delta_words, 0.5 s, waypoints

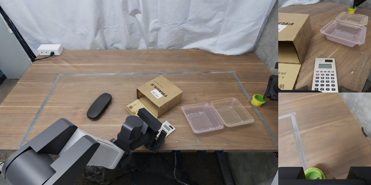R 595 586 511, 24 73 64, 94 -1 -34, 26. L 65 627 346, 70 40 59, 64 -1 -76, 68. Camera 638, -1 73 69, 100 1 0

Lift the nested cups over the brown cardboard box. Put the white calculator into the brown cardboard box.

R left 4 down 12 away 2 tipnear 1 tipleft 1 close 1 L right 7 away 4 tipaway 1 tipright 1 close 1
